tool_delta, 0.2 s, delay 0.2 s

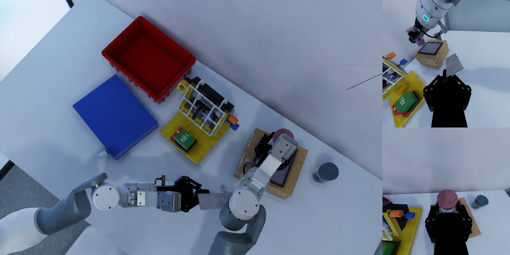R 232 882 226, 51 50 70, 81 0 -59, 47. L 39 924 99, 94 35 6, -3 25 -97, 3. Camera 1030, 0 96 29, 100 0 0

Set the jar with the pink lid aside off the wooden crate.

R513532486500500500455 L499503500500500423497
